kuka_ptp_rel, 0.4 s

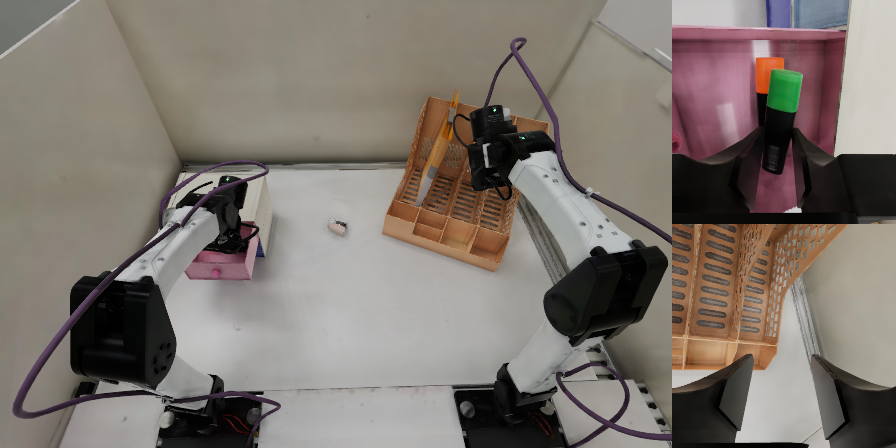R joints 9 98 101 -54 38 0, 416 -344 263, 58 -53 -61, -26 -84 48, 54. L joints -9 88 70 -50 -31 -96, 357 307 135, 38 46 -80, 92 -6 40, 28. Camera -124 53 795, 62 -2 -78, -3 -100 0

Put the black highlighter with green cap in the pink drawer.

R: GRIP(54.6)
L: PTP_REL {A1 -0.10, A2 -0.07, A3 0.02, A4 -0.14, A5 -0.09, A6 0.32}
L: GRIP(0.0)
